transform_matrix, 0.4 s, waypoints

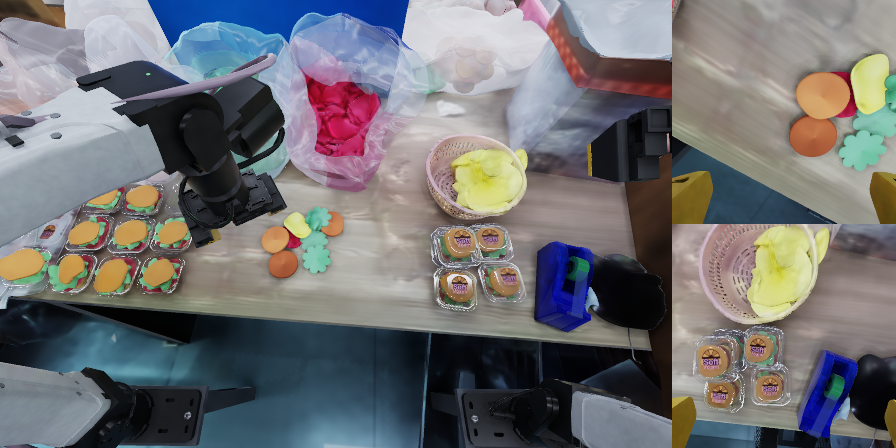R 274 -351 310, 44 0 -90, 3 -100 1, 94. L 274 146 153, 11 6 -99, 49 -87 0, 80. Camera 53 -3 569, 46 0 -89, 1 -100 1
right matrix: 0.896 0.030 0.443 0.274 0.033 -0.999 0.002 -0.351 0.443 0.012 -0.897 0.310; gripper: 0.094
left matrix: 0.865 0.489 0.115 0.274 0.485 -0.872 0.064 0.146 0.131 0.000 -0.991 0.153; gripper: 0.080

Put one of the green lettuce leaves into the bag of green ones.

left matrix: 0.742 0.670 0.015 0.277 0.670 -0.743 0.014 0.070 0.021 -0.001 -1.000 0.106; gripper: 0.077
